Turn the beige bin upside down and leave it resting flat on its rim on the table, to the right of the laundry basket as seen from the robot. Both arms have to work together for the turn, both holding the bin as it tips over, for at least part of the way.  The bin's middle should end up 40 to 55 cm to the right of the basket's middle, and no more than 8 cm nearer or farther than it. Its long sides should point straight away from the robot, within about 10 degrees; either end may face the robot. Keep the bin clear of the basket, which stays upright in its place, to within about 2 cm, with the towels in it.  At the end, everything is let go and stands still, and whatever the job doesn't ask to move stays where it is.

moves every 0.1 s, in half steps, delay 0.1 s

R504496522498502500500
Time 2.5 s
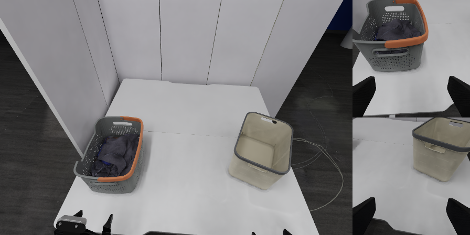C545 R582671289494550587600500507100 L438671302510551586599502488100

R509492543496506500500
R515488569494508501495
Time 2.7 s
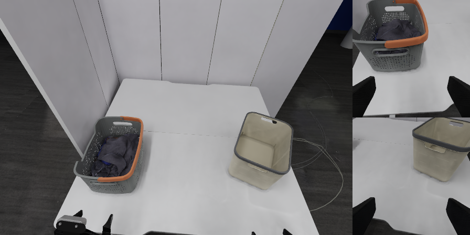C545 R583671291494551586600500507100 L438671302510551586599502488100

R521484584494510503495
R524484590496510502500
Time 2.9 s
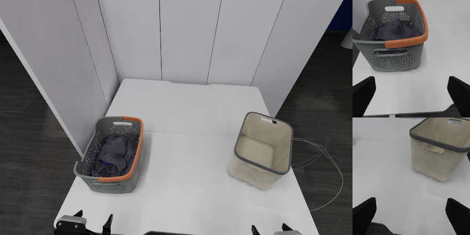C545 R584670297496553585600501504096 L438671302510551586599502488100

R528484592496512502500
R530484591496512502500
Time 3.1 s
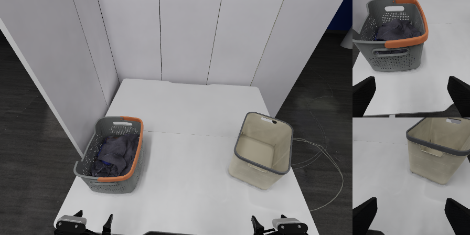C545 R586669303498555583600501501096 L438671302510551586599502488100

R532480591496512502500
R534478591498512502492
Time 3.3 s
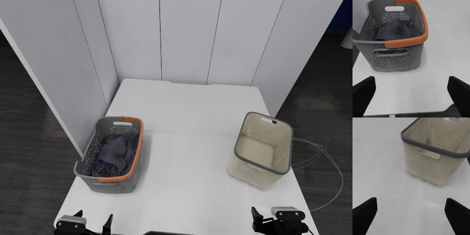C545 R588669310501558582600502498096 L438671302510551586599502488100

R538478590498512502492
R538480590498510502500
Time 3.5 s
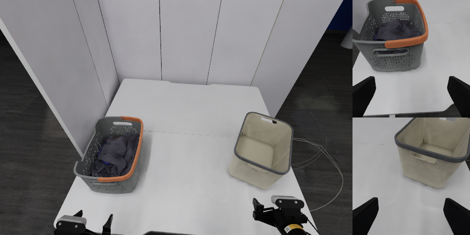C545 R590668317503559581600503494088 L438671302510551586599502488100

R540484590498510500500
R544486590498510500500
